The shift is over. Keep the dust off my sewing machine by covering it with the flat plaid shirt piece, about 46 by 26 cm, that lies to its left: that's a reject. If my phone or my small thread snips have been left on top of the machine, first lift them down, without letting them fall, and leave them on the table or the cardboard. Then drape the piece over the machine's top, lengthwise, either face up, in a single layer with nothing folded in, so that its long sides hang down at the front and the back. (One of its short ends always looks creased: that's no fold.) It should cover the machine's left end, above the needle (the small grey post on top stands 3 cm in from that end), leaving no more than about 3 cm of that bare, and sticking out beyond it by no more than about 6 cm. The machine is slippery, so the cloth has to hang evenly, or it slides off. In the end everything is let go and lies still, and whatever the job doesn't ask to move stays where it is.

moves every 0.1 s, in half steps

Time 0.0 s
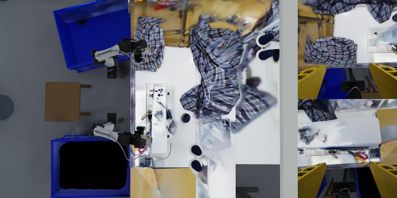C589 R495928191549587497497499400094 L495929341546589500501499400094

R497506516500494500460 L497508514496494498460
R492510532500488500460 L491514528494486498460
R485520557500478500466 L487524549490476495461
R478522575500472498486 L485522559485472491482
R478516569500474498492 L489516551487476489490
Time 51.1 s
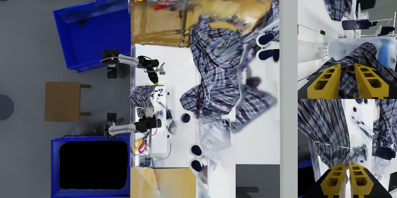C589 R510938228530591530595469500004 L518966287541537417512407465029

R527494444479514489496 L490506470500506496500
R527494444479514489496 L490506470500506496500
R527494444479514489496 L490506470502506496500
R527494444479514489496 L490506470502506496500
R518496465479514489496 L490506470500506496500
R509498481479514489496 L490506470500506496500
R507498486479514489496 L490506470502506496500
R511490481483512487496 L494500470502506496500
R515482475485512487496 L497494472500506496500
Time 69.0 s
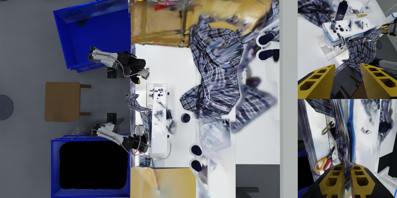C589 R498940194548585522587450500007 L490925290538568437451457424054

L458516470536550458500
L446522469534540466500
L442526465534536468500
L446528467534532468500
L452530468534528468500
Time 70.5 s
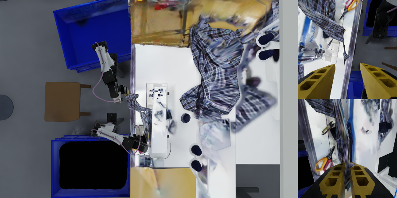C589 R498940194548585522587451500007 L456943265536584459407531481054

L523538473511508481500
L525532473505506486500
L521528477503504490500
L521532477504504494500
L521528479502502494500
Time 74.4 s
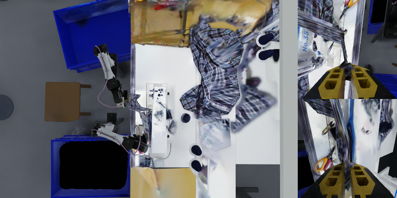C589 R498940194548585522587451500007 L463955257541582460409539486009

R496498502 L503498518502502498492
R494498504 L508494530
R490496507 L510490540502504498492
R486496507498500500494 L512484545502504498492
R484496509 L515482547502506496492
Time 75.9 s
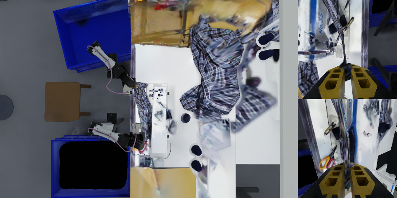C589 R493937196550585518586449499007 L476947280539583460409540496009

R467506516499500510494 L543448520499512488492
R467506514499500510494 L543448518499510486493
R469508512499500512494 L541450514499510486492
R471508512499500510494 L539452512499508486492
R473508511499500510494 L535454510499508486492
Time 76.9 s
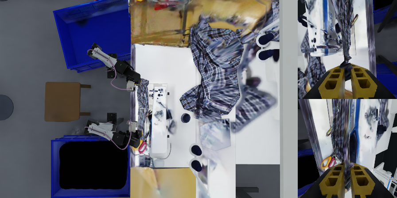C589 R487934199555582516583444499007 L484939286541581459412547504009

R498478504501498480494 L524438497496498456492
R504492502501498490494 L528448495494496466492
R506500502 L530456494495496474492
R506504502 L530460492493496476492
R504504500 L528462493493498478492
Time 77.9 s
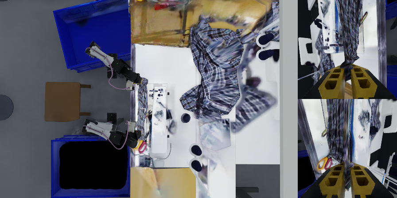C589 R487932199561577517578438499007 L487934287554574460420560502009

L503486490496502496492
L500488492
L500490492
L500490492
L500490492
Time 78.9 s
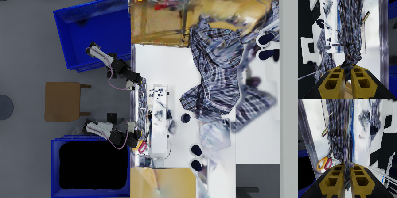C589 R487932199561577517579438499007 L488932287556573461421562502009

L498498494
L498498494
L498498494
L498498496
L498498496
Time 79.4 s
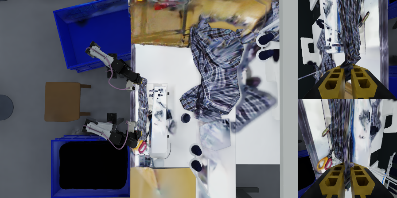C589 R487932199561577517579438499007 L488932287556573461421561502009

L498498496
L498498496
L498498496
hold
hold
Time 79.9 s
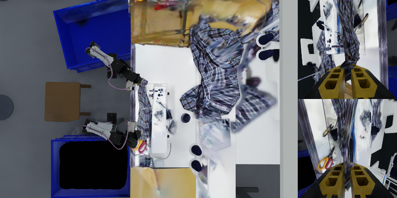C589 R487932199560578517579439499007 L487932286555573459421561502009

hold
R504496498
R504496498
R504496498
R504496498
R504480494499500490494 L502484504499500490492
R505464490499500480494 L504468504501500482492
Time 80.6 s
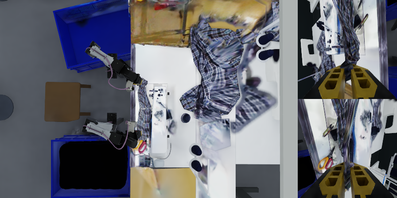C589 R487932199560578517579439499007 L487932286555572458421562503009

R507434488498498466494 L504438504500500466492
R509408487497498452494 L506414508500498454492
R511390489497498444494 L508396508499496444492
R514386491497498440494 L512390507499494440492
R516386491495496440494 L514388503499494440492
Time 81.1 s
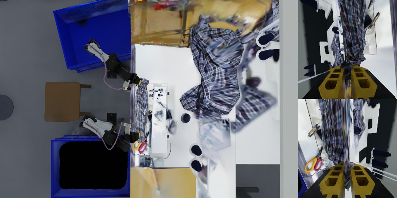C589 R486918197579559517560420497007 L487918285570556457439579505009

R518386491495496440494 L516386499497494440492
R518382491495496440494 L518382499497492438492
R516376491493496438494 L516382499497494438492
R520376491493496438494 L520382499497494438492
R522376491493496436494 L522380497497494438492
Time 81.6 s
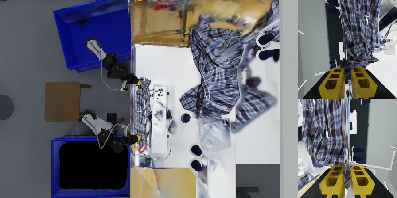C589 R488900195594530517531405497007 L489899283586529457470595504009

R545388488493498444494 L544392494497496446492
R563396487493498450494 L561406489500496454492
R583414482494500462494 L581430486500498466492
R595438475497504472494 L587452479501502478492
R575456476497506482494 L569478482501504488492
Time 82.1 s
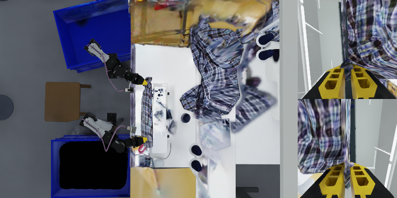C589 R501889193597511520512401497007 L502885281591508459493600503009

R571454478495508482494 L569486480500504492492
R569446482493508482494 L569482486498504492492
R551436487491508478494 L556474493496502492492
R561442483493508480494 L561476489498502492492
R569450480493508482494 L569484486498502494492
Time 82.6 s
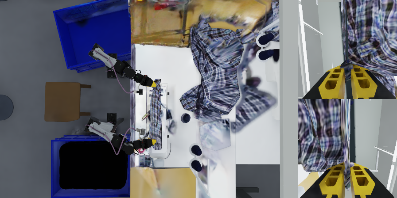C589 R515887191598509520510401497007 L516883279591506459495600503009

R561450487493506482494 L560484491
R567452484493506484494 L567488488
R571452484495506484494 L572488490500502496492
R559448487495506482494 L560482493498502494492
R565462487495506484494 L564496491
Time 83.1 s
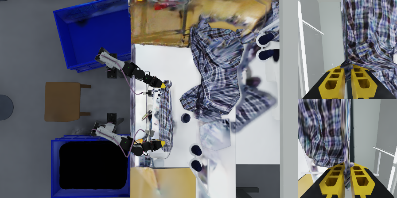C589 R529885188598507520508400498007 L530881277591504458497600503009

R571474484495508484494 L570508490500502496492
R555470489495506484494 L556502495
R536498490495506484494 L536532496
R514522491495506486494 L512556497
R500542496495506484494 L498578502
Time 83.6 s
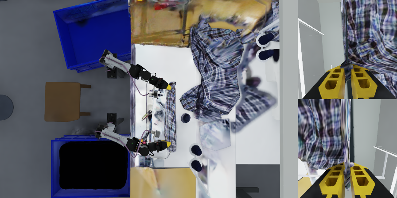C589 R537892186598507519508400497007 L538888275590504458497600504009

R492550498495506486494 L490586505
R486538499493504482494 L480576507496500494492
R482524499491504476494 L476564507494500492492
R480520499491504474494 L474562507493498490492
R480524495491506476494 L476564505494498492492
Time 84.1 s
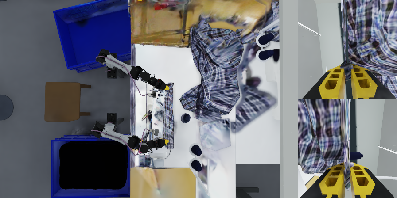C589 R535912187598509519510401496007 L536907275590506457496600505009

R470518494491506478494 L466560504496498492492
R460512494493506478494 L454552504496498494492
R446492495491504478494 L438532505496498494492
R436476499491502478494 L428514506496496492492
R432464500491502478494 L424504506496496492492
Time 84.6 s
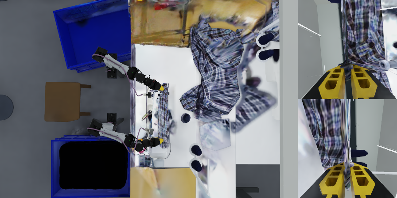C589 R526921187598507518508400497007 L527917275590504457498600504009

R430468500493502482494 L422508506496496494492
R432482500493502486494 L426518506
R434496500495502490494 L428528506
R440510499496500492494 L434538505
R446518499 L440544505
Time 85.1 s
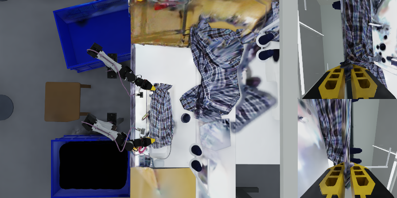C589 R512921187598502517502400499007 L513918275590500457501600503009

R456526500 L448552505
R460528502 L454558504
R466532500496502494494 L460562506
R468534498496502494494 L464564504
R476530497496502494494 L470564504
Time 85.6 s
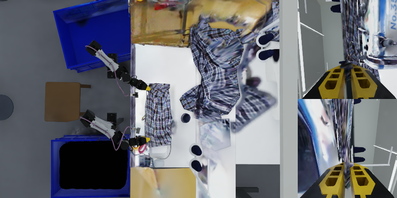C589 R504930187598503518503400498007 L506925275591500458501600502009

R482524497496502494494 L476562503
R492508496494502492494 L484550505
R494506496494502492494 L488548505
R496504496494502492494 L490550505502500506492
R496508496494502492494 L490556505504500508492
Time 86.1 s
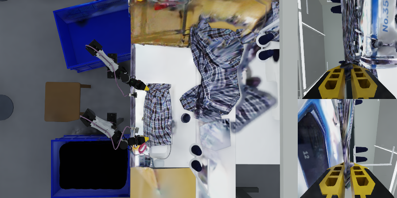C589 R502936188598503518503400497007 L503930275591497458504600501009

R496504494496504492494 L490554505504500508492
R498502494496504492494 L492554502504500508492
R498502494496504494494 L492556502507498510492
R498504492496504494494 L492560502507498510492
R498504492496504494494 L494562502507498510492
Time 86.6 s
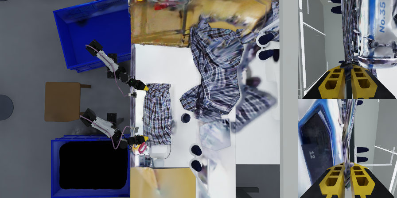C589 R501939188598502519502400498007 L502932276590496458505600500009

R498500492496504494494 L494560502507500512492
R500496492496504496494 L496554502509498512492
R502492492496504496494 L496548502507498512492
R502492492498504496494 L496548504507498512492
R502492492498504496494 L496548504509498512492
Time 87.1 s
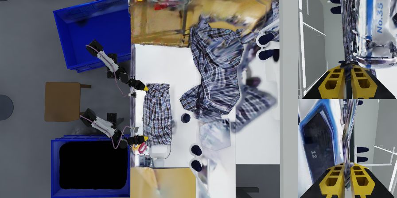C589 R501940188598502519502400499007 L502933275590496457504600500009

R502492492498504496494 L498550504509498512492
R502494492 L498546504507498510492
R500494494 L498536502504500508492
R500496494 L500524502504500506492
R500498492 L500512500
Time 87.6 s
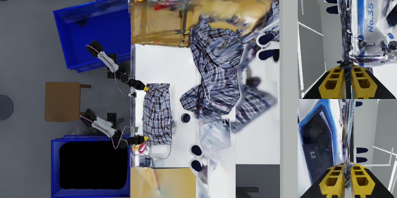C589 R501939188598501520501400499007 L501938276591499458502600502009

R500498492 L500510500
R500498492 L500510500
R502500494 L500510500
R502500494 L500510500
R502500494 L500508500
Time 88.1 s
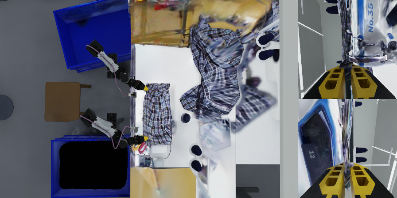C589 R501939188598500520500400500007 L501938276591500458501600502009

R502500494 L500508500
R502500494 L500506500
R500500494 L500504500
R500500496
hold
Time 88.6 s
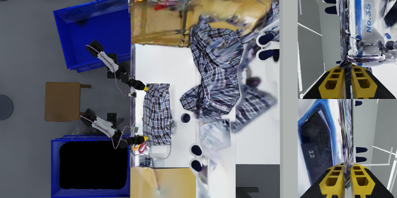C589 R501939188598500519500400500007 L501939276591501458500600503009

hold
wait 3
R496504498 L498500500
R490506499500504500494 L496502500500502500492
R486510499 L496502500
R482510501500504502494 L494500502500504500492
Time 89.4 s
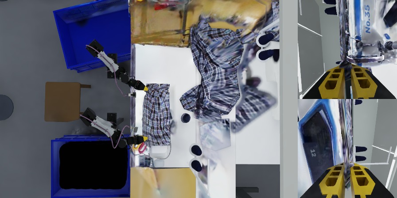C589 R499939188599499517499400500007 L501939276590501457500600503009

R484512501500504502494 L494500502
R484512503 L492502504498504500492
R484516503502502502494 L494502502
R488514503 L496502504
R494510502 L498500502
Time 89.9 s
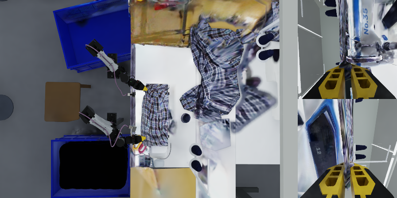C589 R496940188599499514499400501007 L500940276589502455500600503009

R498506504 L498498504
R500504504 L500498504
R500504504 L500496504
R500504504 L500498504
R500504504 L500496504
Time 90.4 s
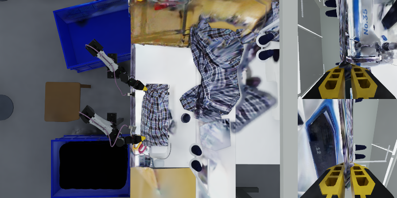C589 R496940188599499513499400501007 L500940276589501454500600503009

R500502504 L500498504
R500502504
R500502504
R500502504
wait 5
R500500502500500500522 L500498500500500500521
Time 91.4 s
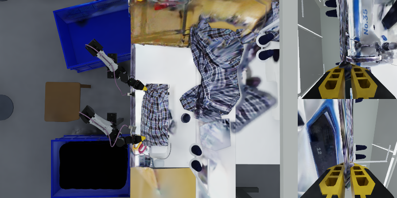C589 R496940188599499514499400500008 L499940276589501454500600502010

R500500502500500500522 L500498500500500500521
R500500504500498500517 L502498500500500500516
R498500506 L504496506
R498500506 L506494508500494498500
R498500506 L506494508500494498500
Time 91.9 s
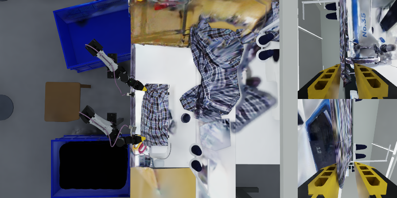C589 R496940187599499513499400500027 L499940275588502452499600503028

R500500494500498500540 L507496522500494498540
R501500480500498500540 L508496534500496498540
R502500464500500500540 L507498548500496498540
R504498458498500500528 L503502552500500500527
R506486458496498496518 L501506548502502500518
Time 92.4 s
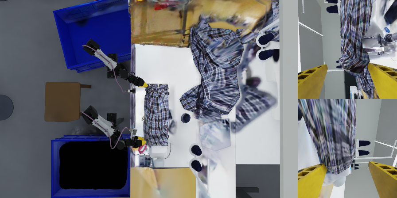C589 R496944182600502510503400497089 L500939282590500456501600501089

R506476462492496492505 L500510544504506502505
R506470460489496491500 L500512540504506504500
R504472460490496493500 L500514540504508504500
R504472460490498493500 L498514538504510504500
R504472460490498493500 L496516538504512504500
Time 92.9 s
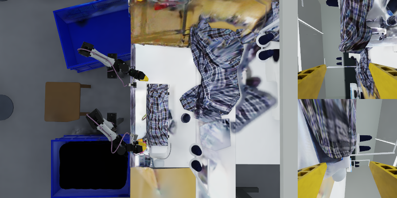C589 R497945171600502507503400496093 L502938295591499458502600501093

R502472458490498493500 L490512545504520504500
R500472456492500494500 L485506551502530504500
R493458448492502494500 L479502557502540504500
R489452447492504496500 L472502544502550504500
R488456455494504496500 L469498518502552504500
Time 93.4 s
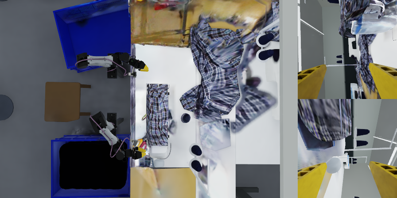C589 R496939160600500502500400499093 L502939313588500452501600501093

R488466463498504498500 L470494496502548502500
R490478468 L473480485502540498500
R492480468502502502500 L479474489502530494500
R493480472 L486474497504522494500
R495484478504502502500 L492480500504516494500
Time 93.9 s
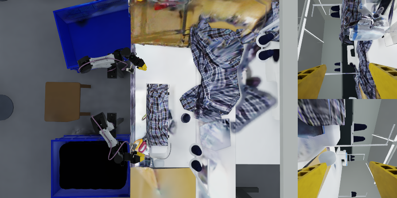C589 R494935153600499498499400501093 L498939314578501437498600500093

R495490484 L494480500504512494500
R497492486 L496482500504508494500
R497490484 L498482498504506494500
R497488482502500502500 L500480500504504494500
R495486482 L502480502504502494500
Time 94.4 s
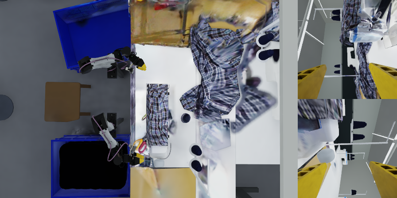C589 R493933150600499496499400500093 L497938313575501434498600500093

R497490488 L504482502504502494500
R500494492 L504486502504500494500
R500496496 L502494502
R500496496
R500496496
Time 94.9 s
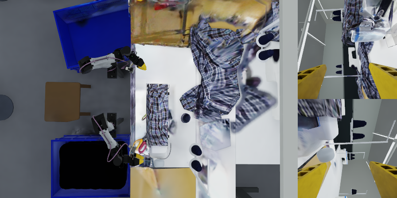C589 R493933149600500496500400500093 L498937314575500434501600501093

R500496496
R500496498
hold
hold
hold
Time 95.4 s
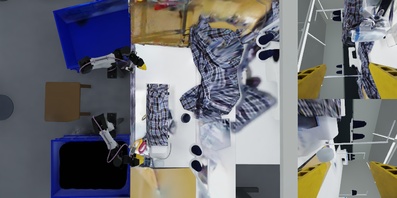C589 R493932149600500497500400500093 L498936314575500434501600501093

hold
hold
hold
hold
hold
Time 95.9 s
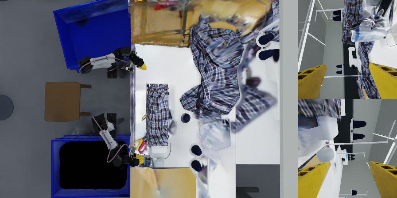C589 R493932149600500497500400500093 L498936314575500434501600501093

hold
hold
hold
hold
hold
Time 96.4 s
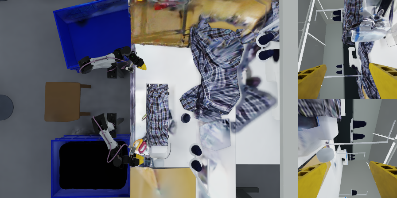C589 R493932149600500497500400500093 L498936314575500434501600501093

hold
hold
hold
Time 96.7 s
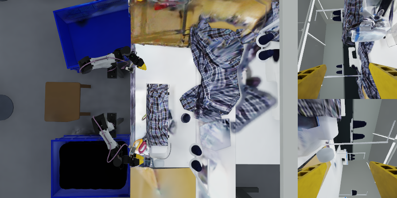C589 R493932149600500497500400500093 L498936314575500434501600501093

hold
hold
hold
hold
hold
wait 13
done
